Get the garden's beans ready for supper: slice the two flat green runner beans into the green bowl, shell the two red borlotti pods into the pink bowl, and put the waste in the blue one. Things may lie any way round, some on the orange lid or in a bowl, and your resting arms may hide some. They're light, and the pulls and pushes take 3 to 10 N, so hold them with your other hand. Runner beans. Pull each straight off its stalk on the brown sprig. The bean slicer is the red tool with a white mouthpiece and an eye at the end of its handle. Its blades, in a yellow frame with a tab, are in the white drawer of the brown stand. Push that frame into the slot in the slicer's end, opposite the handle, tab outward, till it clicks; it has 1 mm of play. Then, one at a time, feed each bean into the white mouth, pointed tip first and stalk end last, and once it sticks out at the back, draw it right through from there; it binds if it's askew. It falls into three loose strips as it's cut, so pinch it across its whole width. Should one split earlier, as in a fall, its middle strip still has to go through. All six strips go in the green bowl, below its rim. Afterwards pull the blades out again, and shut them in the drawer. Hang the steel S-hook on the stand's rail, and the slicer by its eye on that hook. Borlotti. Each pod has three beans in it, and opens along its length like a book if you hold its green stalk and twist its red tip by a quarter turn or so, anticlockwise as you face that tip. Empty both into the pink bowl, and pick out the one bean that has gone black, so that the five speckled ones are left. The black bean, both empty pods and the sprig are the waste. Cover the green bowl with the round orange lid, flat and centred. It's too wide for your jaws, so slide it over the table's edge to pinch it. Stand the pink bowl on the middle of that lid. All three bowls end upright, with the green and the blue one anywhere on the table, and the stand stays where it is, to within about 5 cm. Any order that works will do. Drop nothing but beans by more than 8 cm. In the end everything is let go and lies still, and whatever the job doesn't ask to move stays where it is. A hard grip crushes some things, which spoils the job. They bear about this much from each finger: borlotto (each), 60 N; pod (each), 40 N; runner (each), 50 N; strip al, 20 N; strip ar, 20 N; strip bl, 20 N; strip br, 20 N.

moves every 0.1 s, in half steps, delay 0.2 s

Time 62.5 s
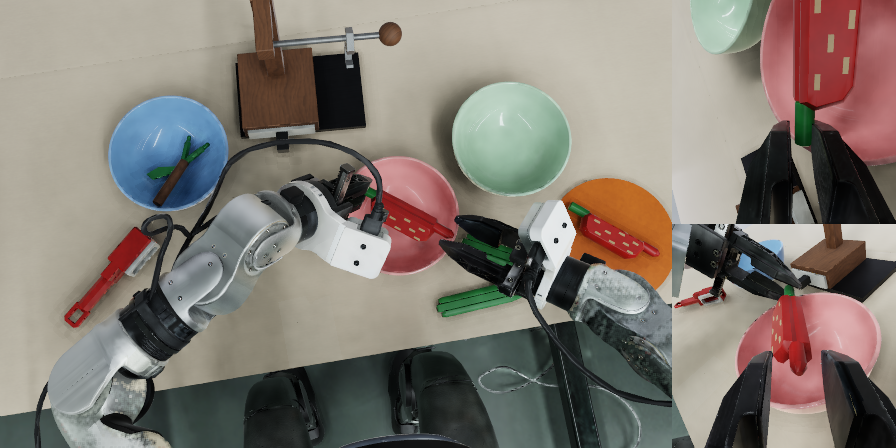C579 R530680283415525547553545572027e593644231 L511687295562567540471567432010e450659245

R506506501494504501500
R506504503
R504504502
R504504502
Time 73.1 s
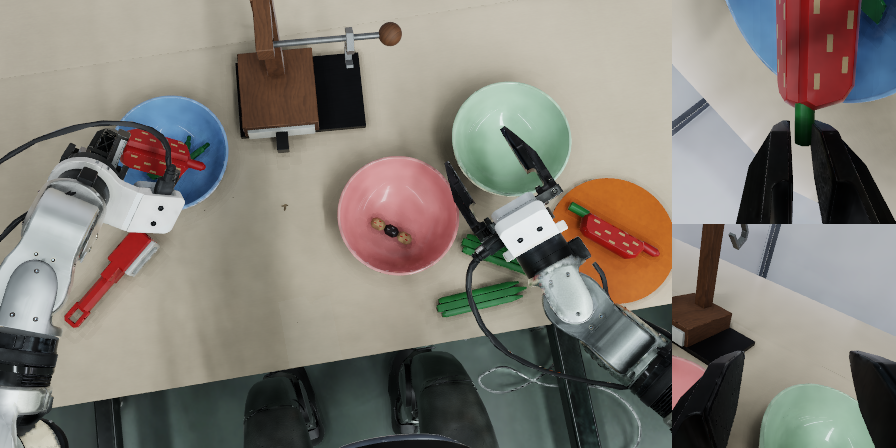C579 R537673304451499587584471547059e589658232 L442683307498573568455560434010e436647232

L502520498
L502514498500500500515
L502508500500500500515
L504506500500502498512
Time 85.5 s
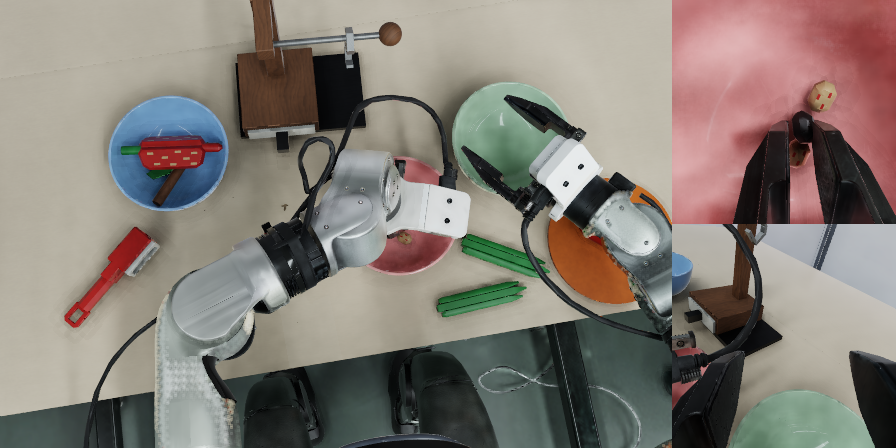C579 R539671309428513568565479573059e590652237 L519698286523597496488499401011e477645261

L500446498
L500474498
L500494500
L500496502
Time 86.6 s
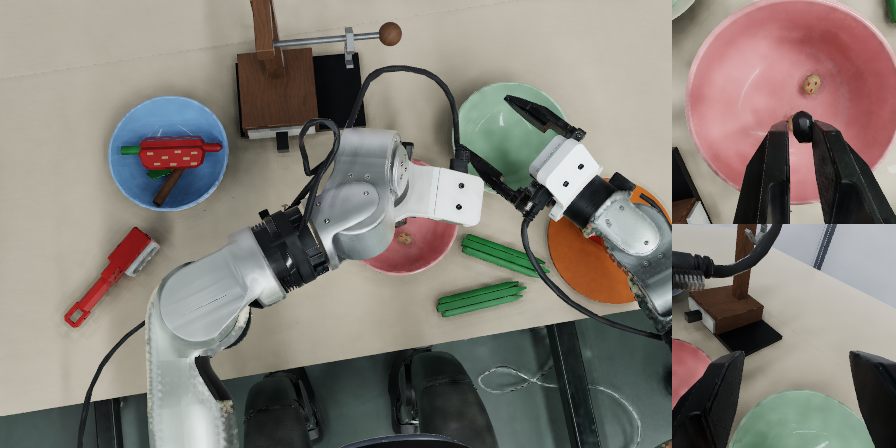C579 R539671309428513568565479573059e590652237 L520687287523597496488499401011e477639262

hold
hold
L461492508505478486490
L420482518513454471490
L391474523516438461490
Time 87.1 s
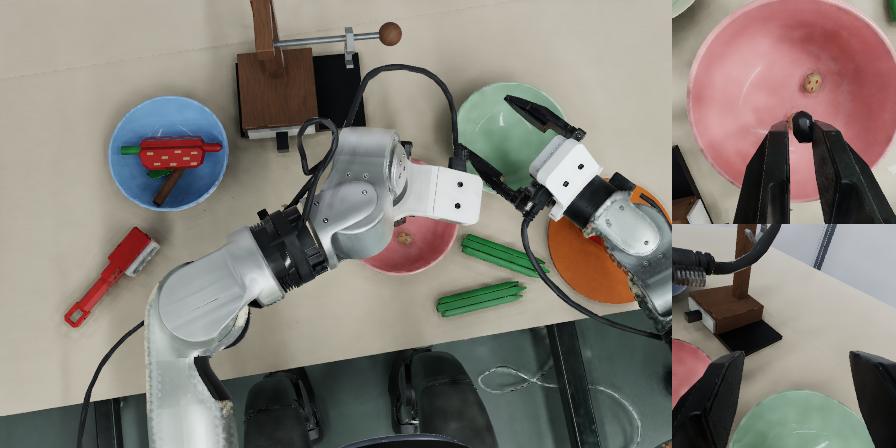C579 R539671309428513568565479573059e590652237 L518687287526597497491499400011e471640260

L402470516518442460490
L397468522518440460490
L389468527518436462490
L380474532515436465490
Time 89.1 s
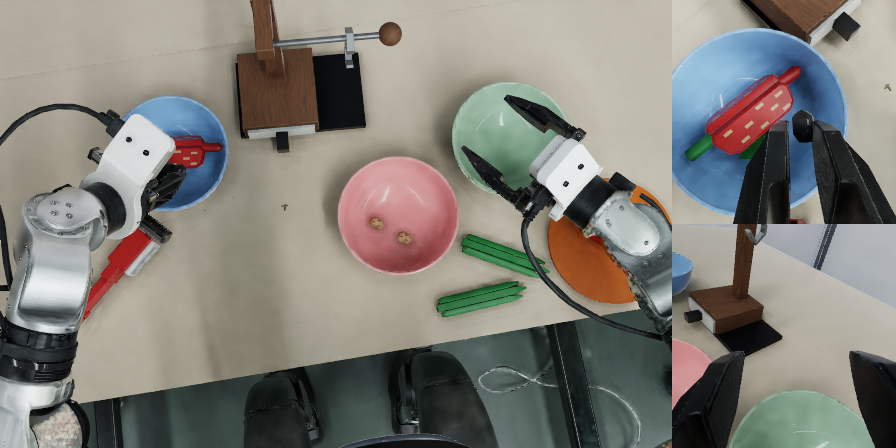C579 R539671309428513568565479573059e590652237 L463684300541575552580498440011e438651234

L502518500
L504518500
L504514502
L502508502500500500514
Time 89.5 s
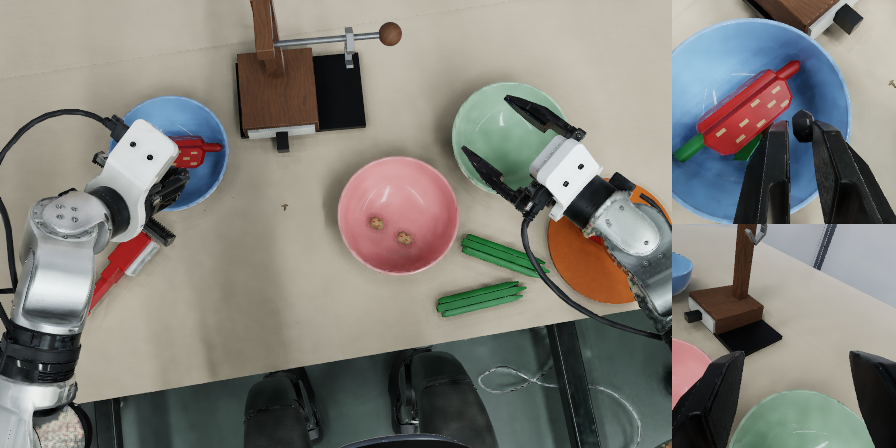C579 R539671309428513568565479573059e590652237 L463687300542574552580497440011e439653234

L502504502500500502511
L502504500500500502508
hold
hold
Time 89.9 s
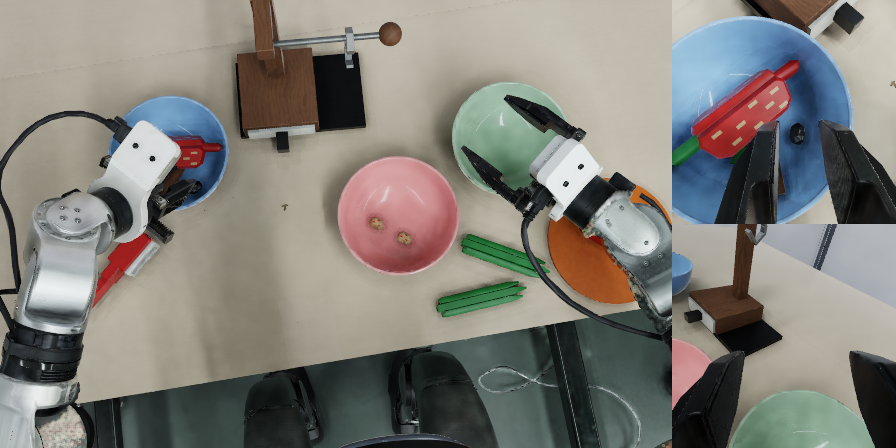C579 R539671309428513568565479573059e590652237 L463687300542574553580498440021e439653234

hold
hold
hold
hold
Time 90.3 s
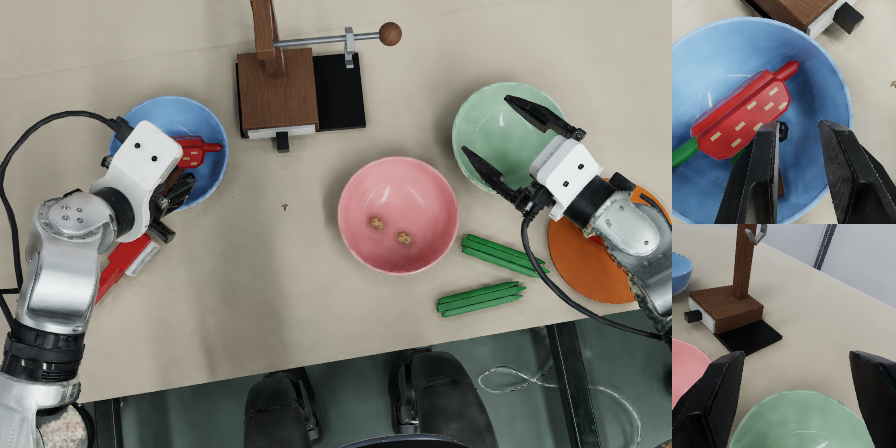C579 R539671309428513568565479573059e590652237 L464688300542574552580498440021e439653234

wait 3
R544520482491492493487 L494474495
R588540463479486486487 L491448491
R625550452474486483479 L487432485509498495509
R628544450474486483486 L488434481517498488509
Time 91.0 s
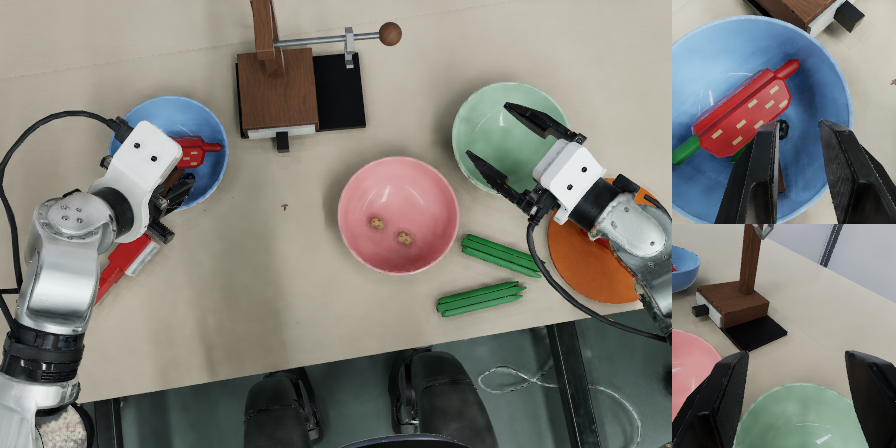C579 R545675306426521563560481577047e591650236 L462685299540575552580499440021e438652233

R630542449472488481485 L488446479530498481524
R632544443466490475492 L488450483538498478519
R635544437463496468495 L486444482551496475522
R635544431460502462500 L482432482559494474513
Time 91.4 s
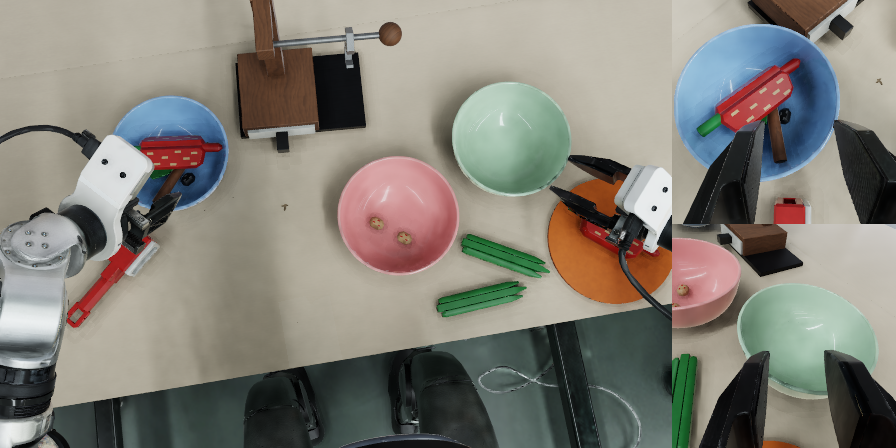C579 R566683296423539551551489585027e592646232 L459680294544567560582498442047e435652224

R636546423456504457500 L476422476569490473507
R637548419452504455500 L473414471577488471500
R594534443467504469500 L480430482558490484500
R552520467482506482500 L486448497534496497500
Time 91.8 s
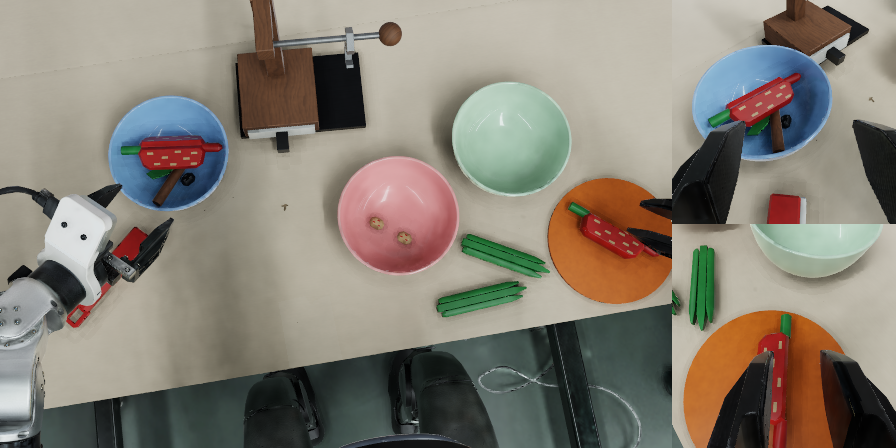C579 R588689285435566538548497588026e593644232 L455674288548537580586500448060e435657210

R518514480490504495500 L498472504512502503500
R511508489494502497500 L498490500
R511504493494502497500 L498496500
R509506491494502497500 L498496500
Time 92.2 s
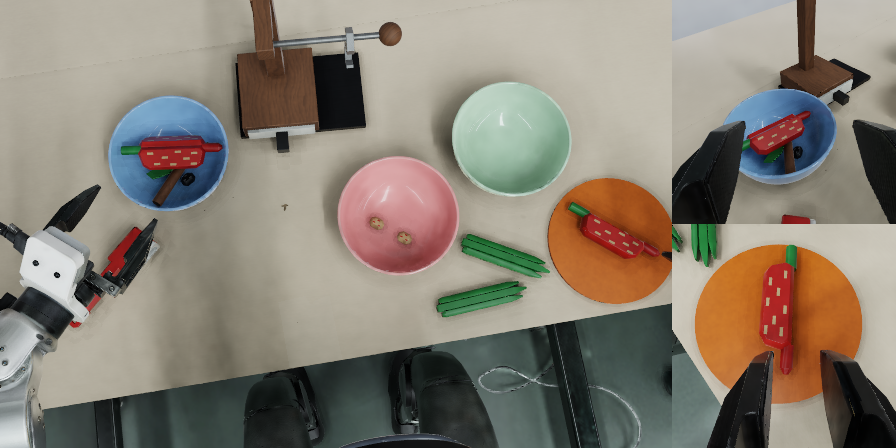C579 R593691282439572535549500587026e593644233 L454668288547524585587505450060e437661204

R507506493
R505504494
hold
hold
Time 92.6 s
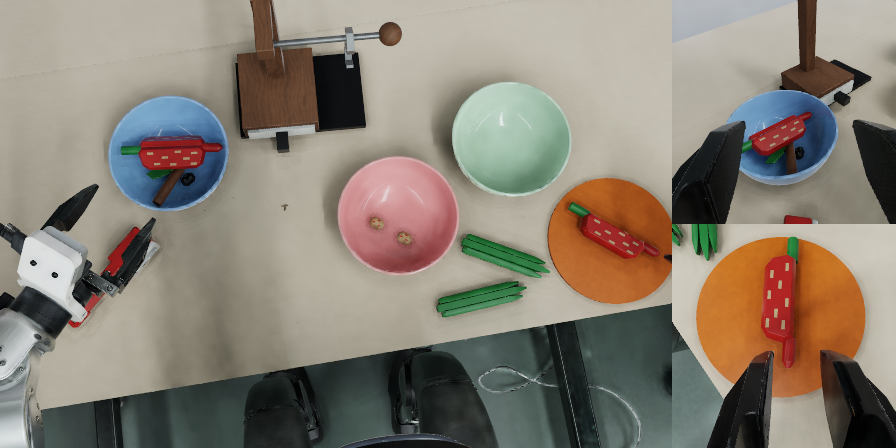C579 R594692281440573533550501587026e592644233 L454668288547524585586506450060e437661204

hold
R500512502
R496526504500502500500
R491538505500502500500
R490542503500502500500
R490542503502502498500
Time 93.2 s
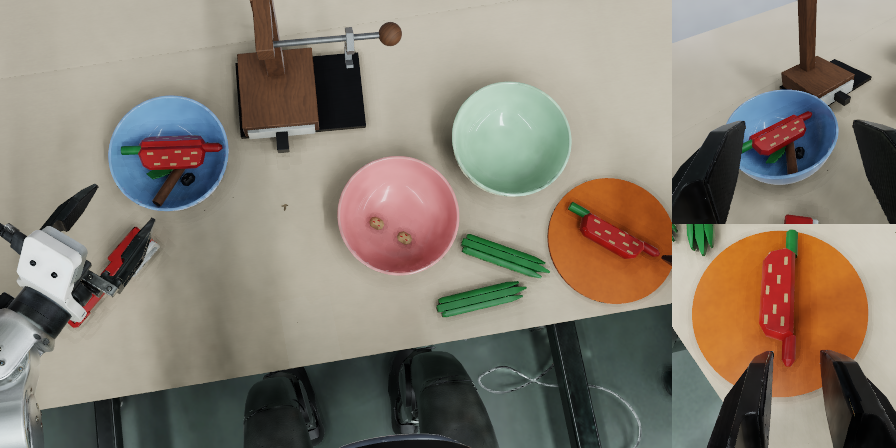C579 R594695281441573534551502586026e592646234 L453668288547524585586506450060e437661204

R490542503
R490532503
R492526501
R496512504
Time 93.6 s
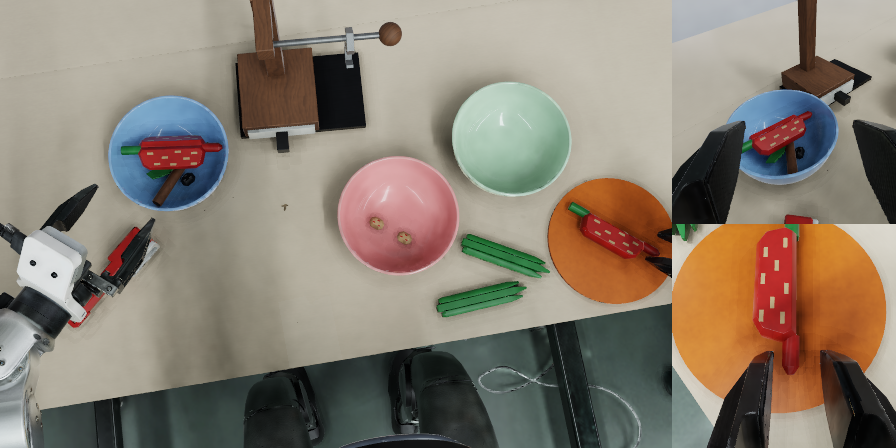C579 R592702281441573535552501585026e591649234 L453668288547524585586506450060e437661204

R496508502
R494508497498500502474
R494508497498500502474
R496508500498502502487
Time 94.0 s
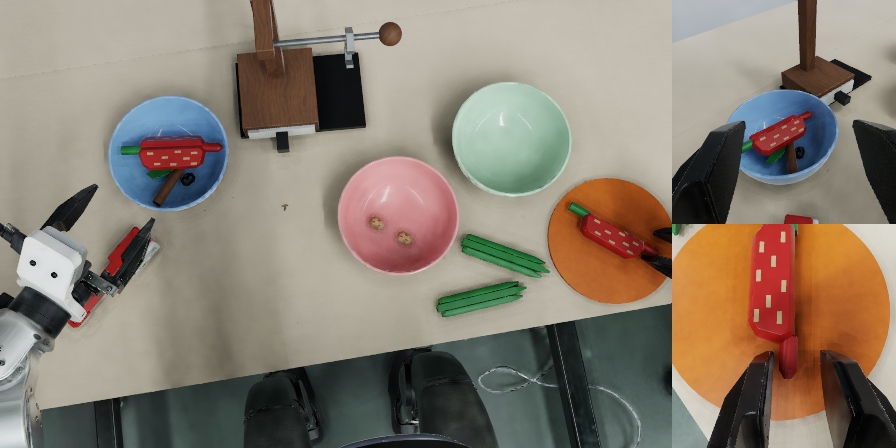C579 R592702282441573535552500586013e591650235 L453668288547524585586506450060e437661204

R496508498498502502491
R496508498498502502491
R494508499498500500491
R496488498
R498468498
R494448497
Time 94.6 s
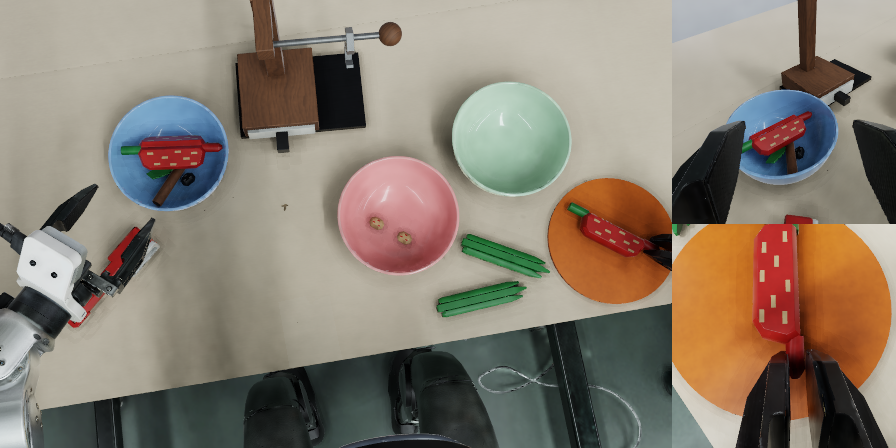C579 R592702282442573536553500585009e591649234 L453668288547524585586506450060e437661204

R493434507
R491452511506500505491
R491474509506500505491
R495486508506500505491
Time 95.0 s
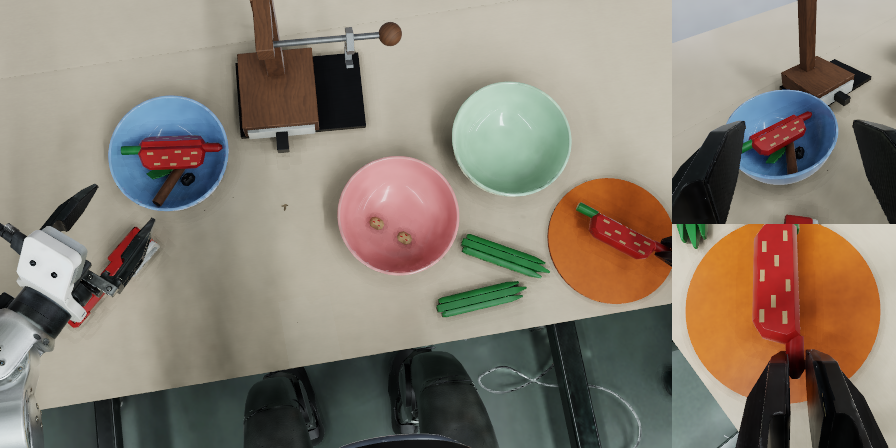C579 R593695281443575534553502585010e593644232 L453668288547524585586506450060e437661204

R499488506
R499488508
R499490506
R497490506
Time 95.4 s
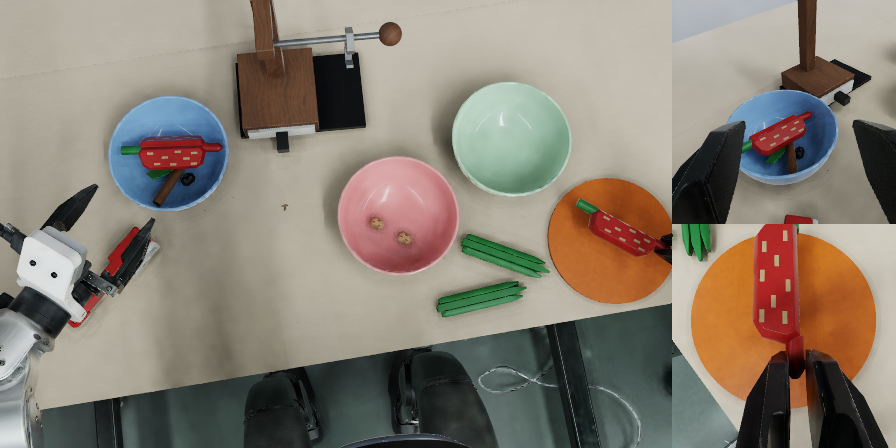C579 R592694281442574535553502585010e593643232 L453668288547524585586506450060e437661204

R500492504
R500496502
hold
hold
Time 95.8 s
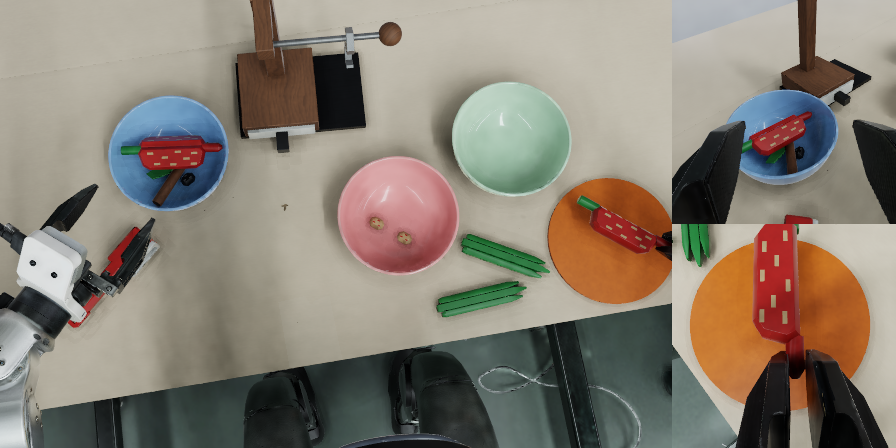C579 R592693282441573536553501585010e593643232 L453668288547524585586506450060e437661205

hold
R458486502511476507491 L554516499497520512492
R415476504524454516491 L606530501496540524492
R379466504534436521491 L647544498494554536484
R371466501536434524491 L653552495494556538484
R361466506539436512491 L654556489496556542484
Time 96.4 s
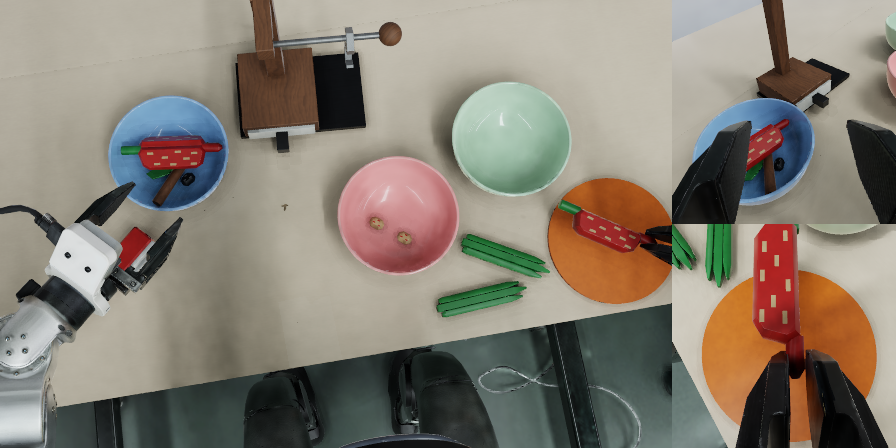C579 R582690283430565531535494593010e593643232 L468670288560529575575514435048e437661210

R358466512544442502491 L652558485500554544488
R355466520548454487491 L653558481503554547493
R357470526551466475491 L653556479507554547500
R361476528552476465491 L596546483503536532500
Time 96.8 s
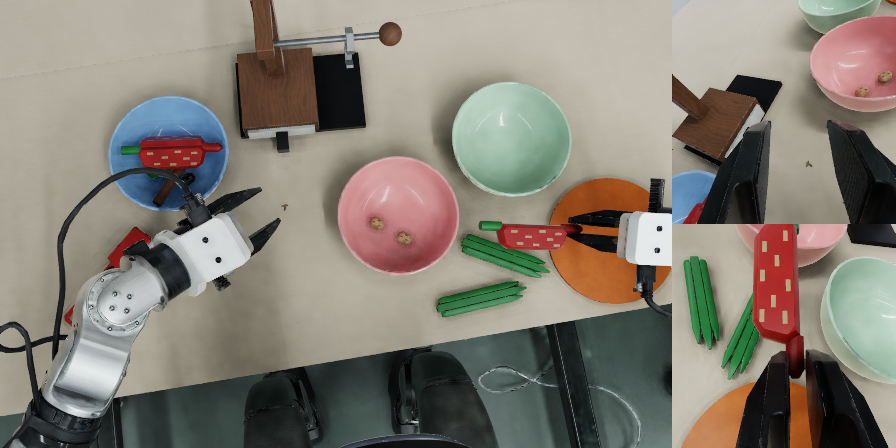C579 R558683286419556520503469595010e592643235 L495676287573543553543531415029e438661223

R360478532554482461491 L541536488498516518500
R399506524541488470491 L505520494497502508500
R436536514526494480491 L504506500
R476538504511498489491 L504502500
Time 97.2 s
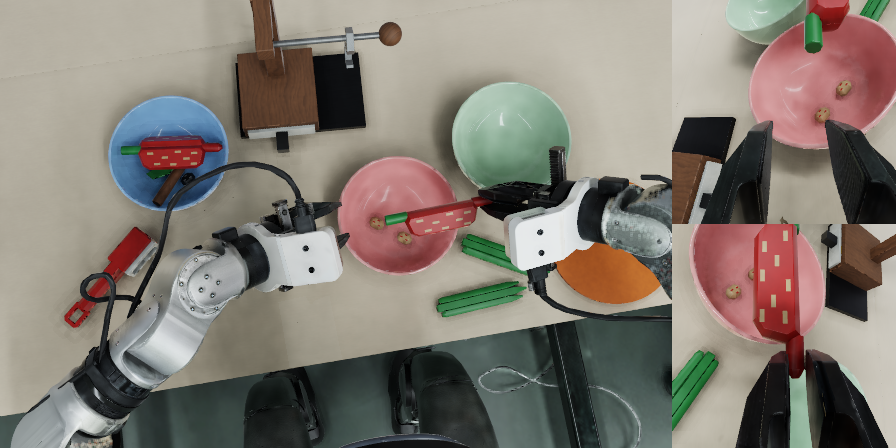C579 R535678292428563529482443580010e591641239 L506681284574553542525536410029e442662233

R486516503507498495491 L506498503
R492500501 L504498502
R490498501
R490496499
